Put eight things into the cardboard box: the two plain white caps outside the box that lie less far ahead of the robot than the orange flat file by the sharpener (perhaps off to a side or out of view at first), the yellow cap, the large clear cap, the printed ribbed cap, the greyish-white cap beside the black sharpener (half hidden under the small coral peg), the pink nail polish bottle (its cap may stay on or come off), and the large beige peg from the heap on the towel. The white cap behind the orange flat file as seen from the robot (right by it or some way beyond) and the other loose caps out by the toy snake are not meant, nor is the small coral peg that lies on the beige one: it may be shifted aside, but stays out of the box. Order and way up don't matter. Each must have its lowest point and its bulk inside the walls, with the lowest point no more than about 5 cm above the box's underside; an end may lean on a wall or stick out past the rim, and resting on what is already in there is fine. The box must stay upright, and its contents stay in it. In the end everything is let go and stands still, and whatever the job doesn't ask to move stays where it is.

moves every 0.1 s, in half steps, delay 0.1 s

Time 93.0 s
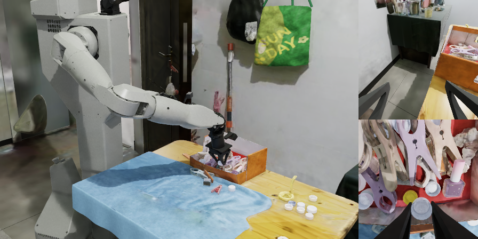C521 R545712669518597517568500426030e444625612 L524688755590532470468502405089e371681802

R500524500
R499518502
R502516506
R504514505
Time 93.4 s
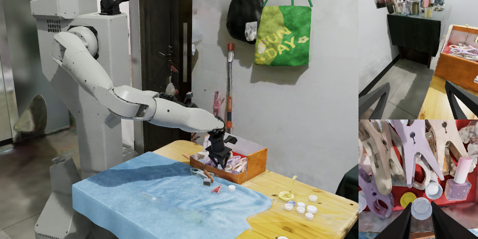C521 R545716668517597516567500426030e444626613 L524688755590532470468502405089e371681802

R501516504
R499510504500500500514
R499504502500500500510
R501500502500500500507
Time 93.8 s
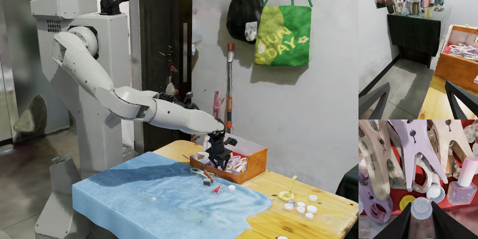C521 R544718668517597516567501426039e445627614 L524688755590532470468502405089e371681802

hold
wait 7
R500488500
R500476500
R499456498
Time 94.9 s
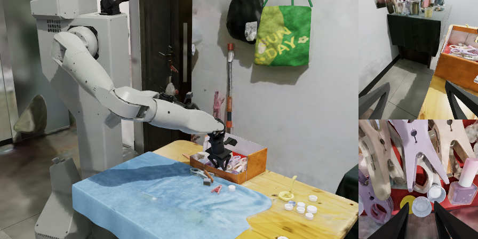C521 R544717669517597516568501426039e445626613 L524688755590532470468502405089e371681802

R502438499
R504430493499500498507
R504432491499500498507
R504432493500500500514
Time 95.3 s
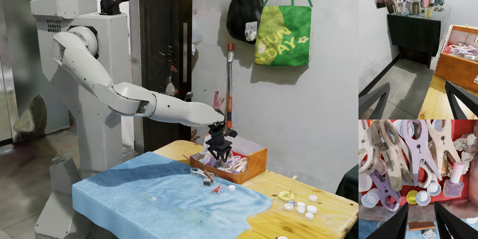C521 R544706670517597516568500427045e445620611 L524688755590532470468502405089e371681802

R505428495500500500510
R509424493499502498516
R509422493499500496511
R507450494499500498507
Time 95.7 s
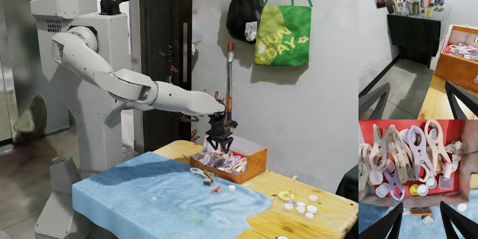C521 R544693670517597517568501426064e447608608 L524688755590532470468502405089e371681802

R505478495
hold
R493508498
R495504497
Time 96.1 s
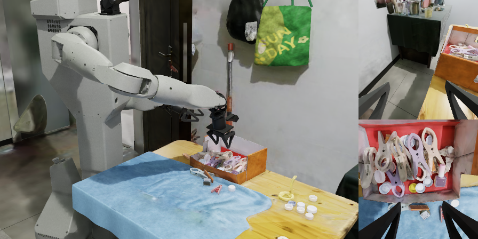C521 R545690670517597516568500427065e448604607 L524688755590532470468502405089e371681802

hold
hold
hold
hold
